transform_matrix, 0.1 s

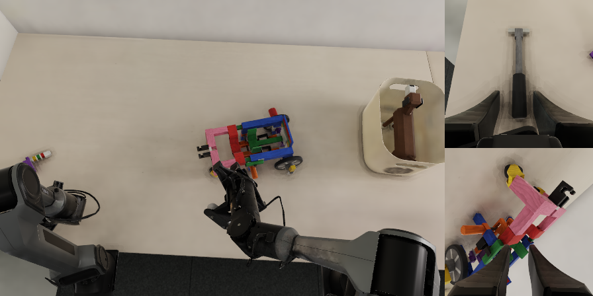R 239 -27 127, 78 9 -63, 40 69 60, 19. L 122 491 20, 4 70 -72, 100 -6 -1, 37. Camera -3 0 878, 37 2 -93, 6 -100 0
right matrix: -0.486 0.402 0.776 0.239 0.714 0.695 0.087 -0.027 -0.504 0.596 -0.625 0.127; gripper: 0.019
left matrix: 0.056 0.998 0.035 0.122 0.715 -0.065 0.696 0.491 0.697 -0.014 -0.717 0.020; gripper: 0.037

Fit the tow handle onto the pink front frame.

right matrix: -0.486 0.401 0.776 0.239 0.713 0.695 0.088 -0.027 -0.504 0.596 -0.625 0.127; gripper: 0.018
left matrix: 0.046 0.998 0.045 0.125 0.712 -0.065 0.699 0.497 0.701 0.000 -0.713 0.016
